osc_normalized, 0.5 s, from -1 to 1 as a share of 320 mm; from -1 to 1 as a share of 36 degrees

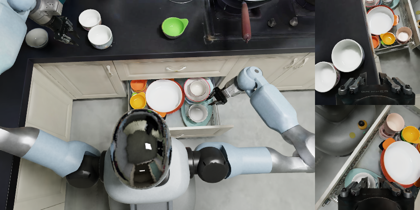R 320 -318 588, -3 38 -92, 83 52 19, 23. L 513 285 895, 13 -23 -96, -97 17 -17, 29. Camera -28 -30 1645, 31 -2 -95, -4 -100 0

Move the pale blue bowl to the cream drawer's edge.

[0.094, 0.104, 0.414, -0.060, -0.016, -0.060, 0.46, 0.000, 0.000, 0.000, 0.000, 0.000, 0.000, 0.43]
